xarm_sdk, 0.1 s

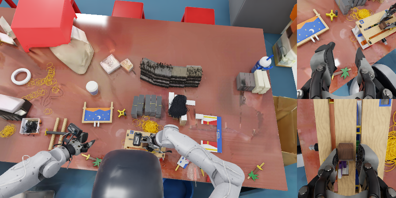R 403 -23 104, 3 50 -87, 100 -5 0, 34. L 366 256 250, 65 -52 -55, -52 -84 18, 35. Camera 58 -50 1396, 44 2 -90, 8 -100 1
right.set_servo_cartesian([403.0, -22.8, 103.7, 179.8, -30.1, 87.0])
right.set_gripper_position(243)
left.set_servo_cartesian([366.5, 256.3, 250.0, 161.6, -54.3, -16.7])
left.set_gripper_position(250)

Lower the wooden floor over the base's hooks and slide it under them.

right.set_servo_cartesian([402.9, -23.8, 106.2, 179.7, -30.1, 86.9])
right.set_gripper_position(246)
left.set_servo_cartesian([367.4, 256.2, 250.1, 162.6, -54.6, -18.4])
left.set_gripper_position(355)
